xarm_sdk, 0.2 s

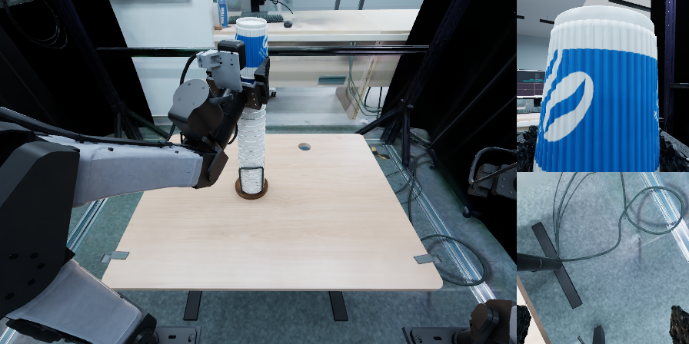R 261 -451 151, 42 -23 -88, -48 -88 1, 93. L 428 104 387, 83 -35 43, -39 -92 0, 71. Camera -52 85 547, 70 1 -71, 0 -100 -1
right.set_servo_cartesian([260.6, -451.2, 150.6, 179.7, -28.9, -28.3])
right.set_gripper_position(844)
left.set_servo_cartesian([428.2, 104.3, 386.6, -0.1, -64.6, 157.0])
left.set_gripper_position(638)

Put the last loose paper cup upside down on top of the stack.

right.set_servo_cartesian([260.7, -451.2, 150.6, 179.7, -28.8, -28.2])
right.set_gripper_position(850)
left.set_servo_cartesian([430.6, 108.0, 351.8, 2.7, -64.3, 154.4])
left.set_gripper_position(612)
